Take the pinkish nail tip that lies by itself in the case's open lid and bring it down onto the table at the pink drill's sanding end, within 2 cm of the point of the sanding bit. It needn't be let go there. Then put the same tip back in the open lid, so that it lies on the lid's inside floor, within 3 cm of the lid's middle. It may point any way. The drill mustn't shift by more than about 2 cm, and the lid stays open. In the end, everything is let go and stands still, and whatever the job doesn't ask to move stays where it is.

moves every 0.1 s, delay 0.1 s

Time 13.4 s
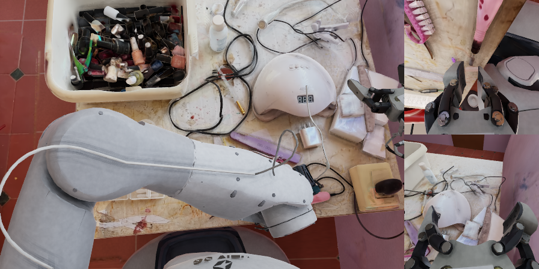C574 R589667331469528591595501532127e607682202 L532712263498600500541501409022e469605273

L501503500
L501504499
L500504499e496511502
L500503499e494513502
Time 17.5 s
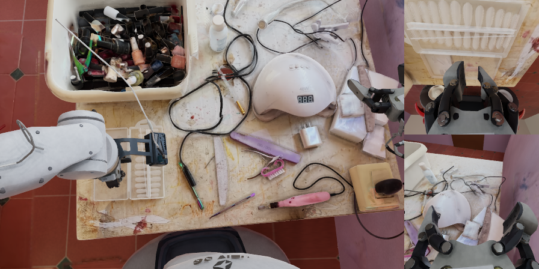C574 R589667331469528591595501532127e607682202 L455706286504600501513501401022e397599250

L494504502
L495504501
L494504500
L494504500
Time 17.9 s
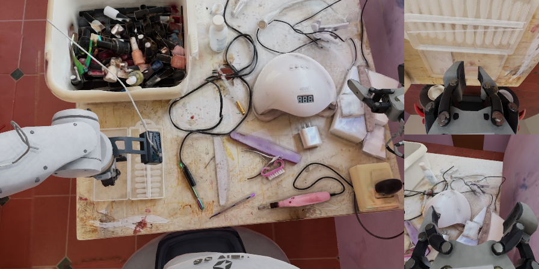C574 R589667331469528591595501532127e607682202 L452707287504600502513501401022e396600249

L494504500
L497503500
L499501499
hold
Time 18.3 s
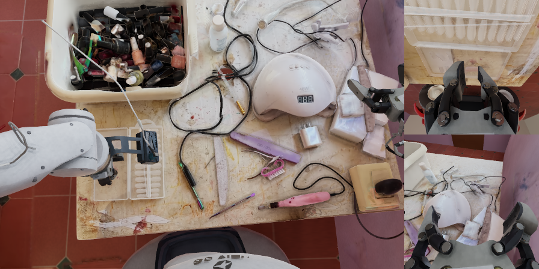C574 R589667331469528591595501532127e607682202 L451708287504600502513501401022e395601249

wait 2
L500502499
L500504499
L500506499
L500507500
L500505500
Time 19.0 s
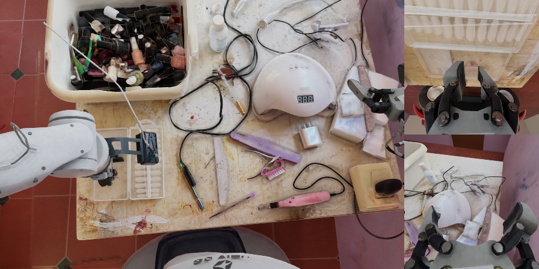C574 R589667331469528591595501532127e607682202 L451710287505600501513501401022e396601249

L500504500
L501504500
L501504500
L501503500
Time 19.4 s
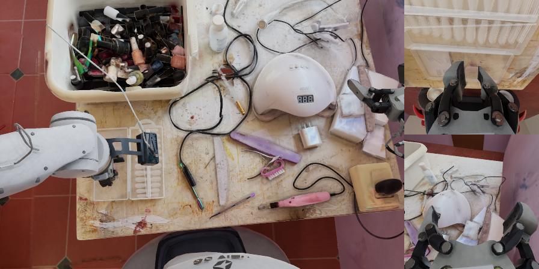C574 R589667331469528591595501532127e607682202 L451711287505600501513501401022e396602249

L500503500
L500503500
L500504500
L501504500
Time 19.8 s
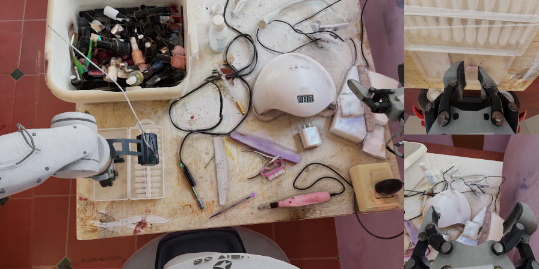C574 R589667331469528591595501532127e607682202 L451712287505600501513501401022e396602250

L501503500
L501503500
L500503500
L500503499
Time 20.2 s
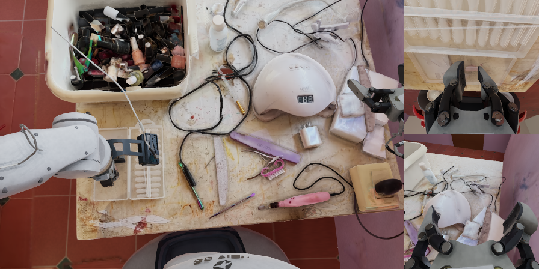C574 R589667331469528591595501532127e607682202 L451713287505600501513501401022e396603250

L500500500
hold
L500499500
hold
L500499500500500500514
L500500500500500500510
L500500500500500500506
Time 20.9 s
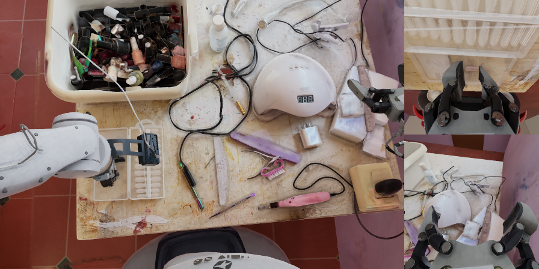C574 R589667331469528591595501532127e607682202 L451713287505600501513501401032e396603250

hold
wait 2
L500494500
L500488500
L501475500
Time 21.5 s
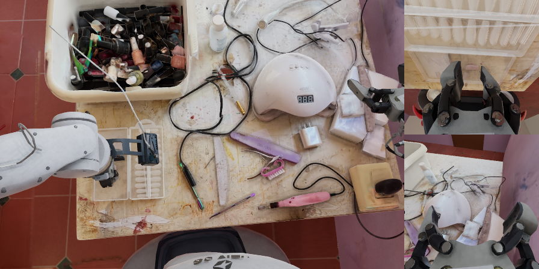C574 R589667331469528591595501532127e607682202 L450711287504600501513500401032e396601249

L501466500
L502463502
L501464502
L501473502e494496489
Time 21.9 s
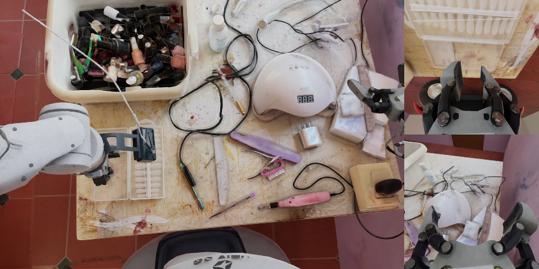C574 R589667331469528591595501532127e607682202 L450697286504600500513500401032e393597245

L501482502e495500492
L502492500
L502497500
hold
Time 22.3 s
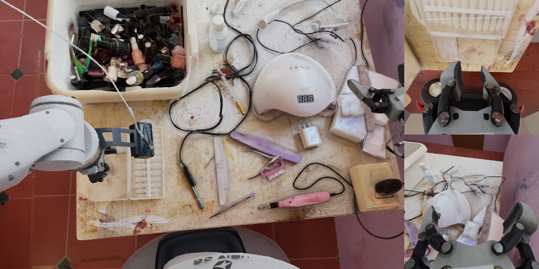C574 R589667331469528591595501532127e607682202 L451693287504600501513501401032e392596243

hold
hold
hold
hold
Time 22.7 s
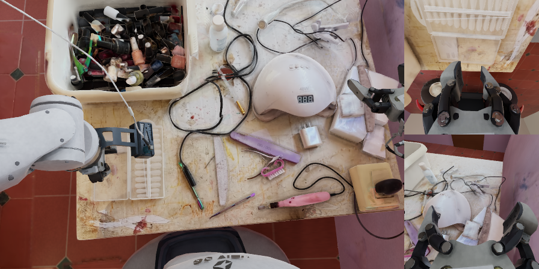C574 R589667331469528591595501532127e607682202 L451693287505600501513501401032e392596243

hold
hold
hold
hold
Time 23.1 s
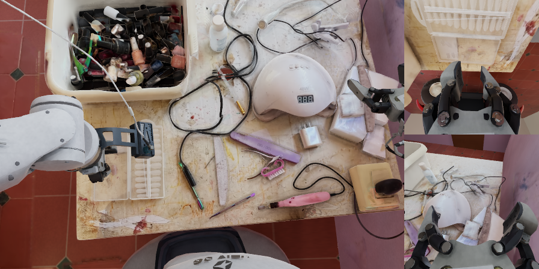C574 R589667331469528591595501532127e607682202 L451693287505600501513501401032e392596243

hold
hold
hold
hold
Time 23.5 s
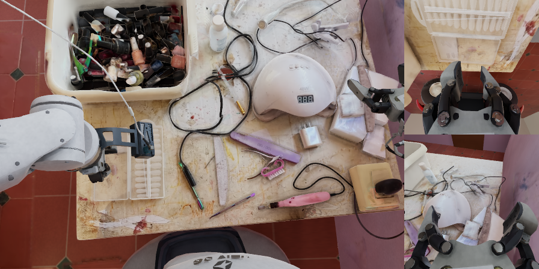C574 R589667331469528591595501532127e607682202 L451693287505600501513501401032e392596243

done
